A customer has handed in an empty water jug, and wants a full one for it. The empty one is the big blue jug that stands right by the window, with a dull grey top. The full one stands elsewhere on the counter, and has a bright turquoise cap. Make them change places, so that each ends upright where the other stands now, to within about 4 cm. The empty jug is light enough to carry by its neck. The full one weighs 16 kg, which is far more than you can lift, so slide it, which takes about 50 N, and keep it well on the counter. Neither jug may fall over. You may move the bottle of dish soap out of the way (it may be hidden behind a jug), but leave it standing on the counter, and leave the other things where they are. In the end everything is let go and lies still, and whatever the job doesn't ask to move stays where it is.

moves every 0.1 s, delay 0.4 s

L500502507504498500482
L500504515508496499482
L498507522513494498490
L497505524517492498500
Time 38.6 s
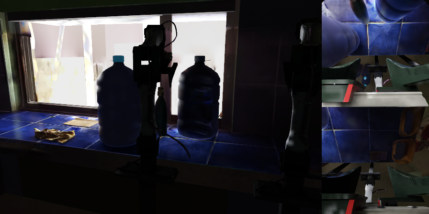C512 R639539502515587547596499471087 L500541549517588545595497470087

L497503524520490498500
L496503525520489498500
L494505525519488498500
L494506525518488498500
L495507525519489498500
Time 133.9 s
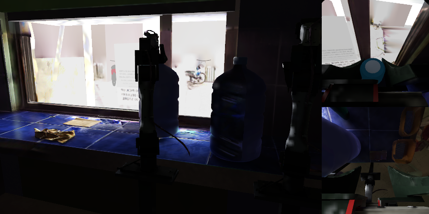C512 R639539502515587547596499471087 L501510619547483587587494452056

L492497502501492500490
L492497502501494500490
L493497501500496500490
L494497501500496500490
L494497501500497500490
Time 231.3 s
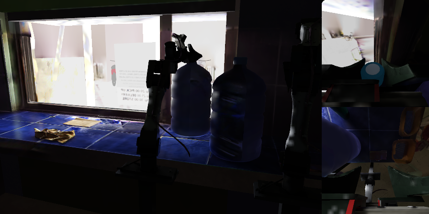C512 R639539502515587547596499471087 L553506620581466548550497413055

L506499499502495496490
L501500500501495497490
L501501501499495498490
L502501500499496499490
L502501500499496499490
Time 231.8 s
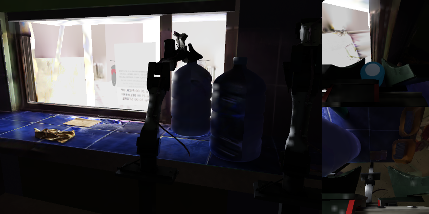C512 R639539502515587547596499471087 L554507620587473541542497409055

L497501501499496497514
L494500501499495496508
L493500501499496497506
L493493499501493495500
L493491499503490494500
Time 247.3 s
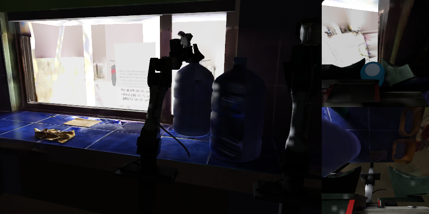C512 R639539502515587547596499471087 L555507622575473561563500422054

L518480520511440488490
L500500500500500500490
L500500500
L498500503
L496500503
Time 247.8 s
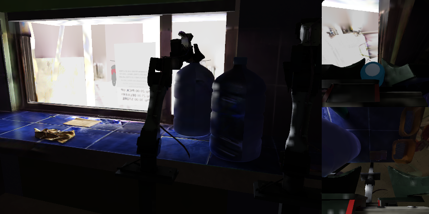C512 R639539502515587547596499471087 L556507621574473562564500423054

L501499500500500498490
L509497498500502496490
L514496499500502495490
L519494499501501495490
L524493499502501495490
L528491498503501494490
L530491496504501494490
L532491493504501493490
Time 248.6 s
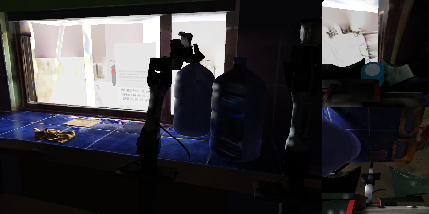C512 R639539502515587547596499471087 L556507621575473561563500422054

L534491494504501493490
L535492496504501494490
L535492496504501494490
L535492496504501494490
L532491498504497494490
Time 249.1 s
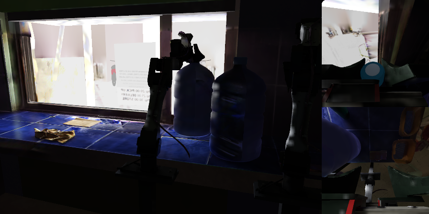C512 R639539502515587547596499471087 L556507622575472561563500422054

L528491500504494494490
L524491501504491494490
L520491502505488494490
L519492501505487494490
L518493500504485494490
L518493500504485494490
L517493501504484494490
L518493503503484495490
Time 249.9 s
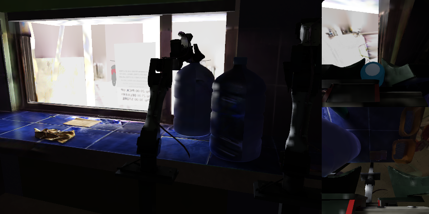C512 R639539502515587547596499471087 L556506622574471560563500422054

L517493503503483495490
L517492503503483495490
L516493503503483495490
L515493502503483496490
L514493502503484496490
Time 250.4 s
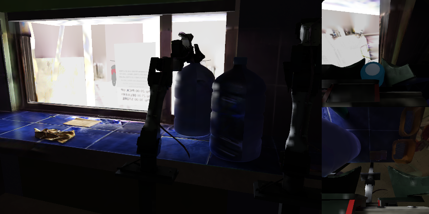C512 R639539502515587547596499471087 L556506622571469563566500425054

L513493502503484496490
L511494501503484496490
L510494500503484496490
L509495500503484496490
L508495501503485496490
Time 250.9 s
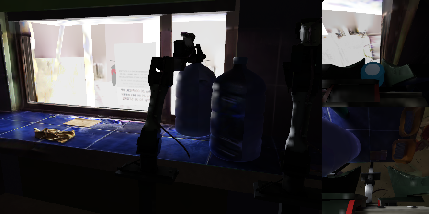C512 R639539502515587547596499471087 L557506622567470568571500430054

L506495500503486496490
L508493500504485495490
L506495503503484495490
L505495505503484496490
L505495505503485496490
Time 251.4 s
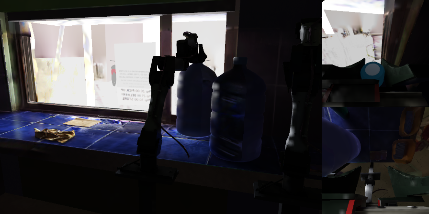C512 R639539502515587547596499471087 L558506621562470572576500435054

L505495505503484496490
L504495505503484496490
L503495505503486496490
L505493506504485496490
L503495508503483496490
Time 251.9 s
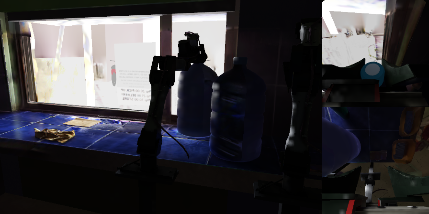C512 R639539502515587547596499471087 L559506621557469576580500440054

L502495507503484496490
L500496506503486496490
L499496507503486496490
L498494506504487496490
L494495507504486496490
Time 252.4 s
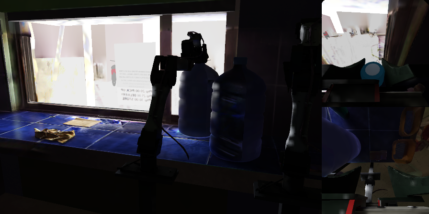C512 R639539502515587547596499471087 L560506621552470580584500445054

L492496507504488496490
L489496506504491496490
L486496504504493496490
L483497502504493496490
L480498503503493496490
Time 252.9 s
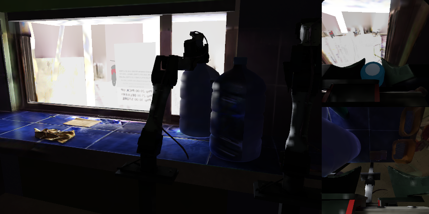C512 R639539502515587547596499471087 L561506621547470583587500451054

L479498506500493497490
L480499507498493498490
L479499508497492498490
L477499510496491499490
L476499511496491499490
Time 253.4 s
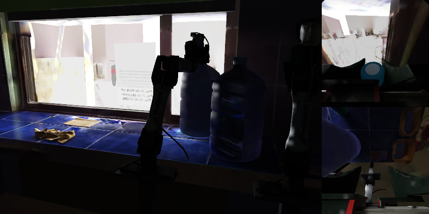C512 R639539502515587547596499471087 L561506620544466583588500453055

L476498511497491499490
L478497513498491498490
L479496516499491498490
L479495517500491498490
L500500500500500500490
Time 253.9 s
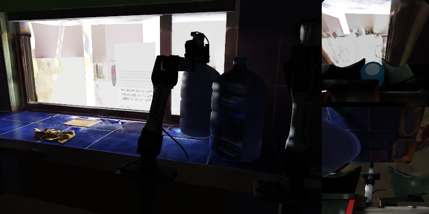C512 R639539502515587547596499471087 L561506620544469584588500453055

hold
L498501500
L495501501
L494501500
L494501499
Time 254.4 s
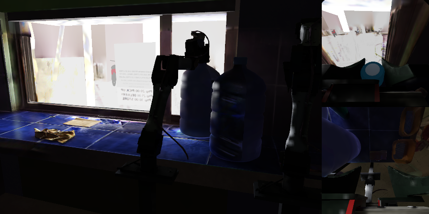C512 R639539502515587547596499471087 L561506620545472585589500454054

L493501499
L493501498
L493501498
L493501498
L493501498
L493501498
L494501497
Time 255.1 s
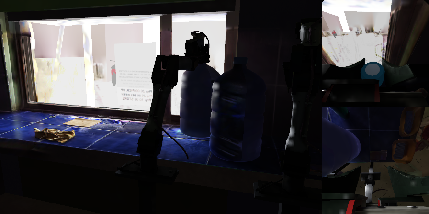C512 R639539502515587547596499471087 L561506620544470585589500454054

L495502497
L495501497
L495501497
L495501497
L495501497498499501533
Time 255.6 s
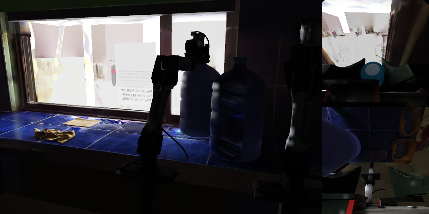C512 R639539502515587547596499471087 L561506620544470584589500454054

L495501497498499501533
L495501497498499501527
L495500497
L496499496
L498499497
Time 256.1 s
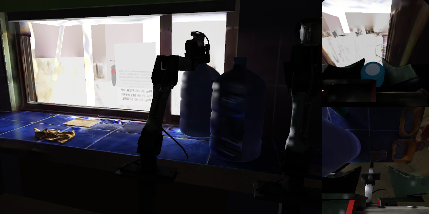C512 R639539502515587547596499471087 L561506620544470585589500454072

hold
L495503488498501501500
L490505478497501501500
L485501467496502501500
L483495462497502500500
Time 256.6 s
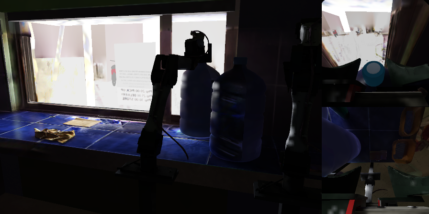C512 R639539502515587547596499471087 L560506619543471585589500455086

L483495462497502500500
L486500463496503500500
L489505463495504501500
L491508463495504501500
L494506461495506500500
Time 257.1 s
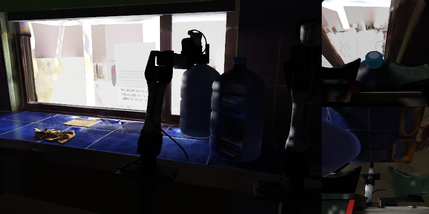C512 R639539502515587547596499471087 L554507608544477587589500455086

L496505460495507500500
L498504460496508500500
L501504459496509501500
L503506458495510501500
L504506458496510501500
